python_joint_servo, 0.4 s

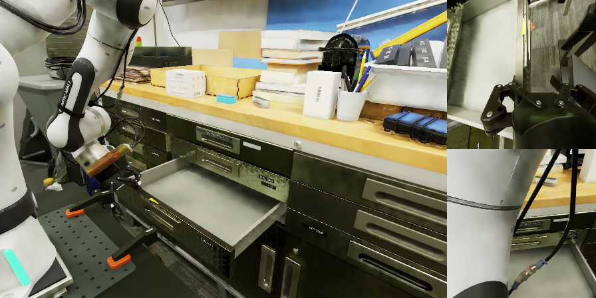R joints 12 51 34 -129 -85 114 30, 327 223 48, 31 -55 -78, -94 -5 -34, 88. Camera 6 -491 535, 67 64 -38, 69 -72 1
arm.servo_j([0.212, 0.897, 0.589, -2.251, -1.492, 1.987, 0.532])
arm.gripper.move(0.088)

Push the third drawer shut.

arm.servo_j([0.180, 0.862, 0.601, -2.238, -1.471, 1.990, 0.466])
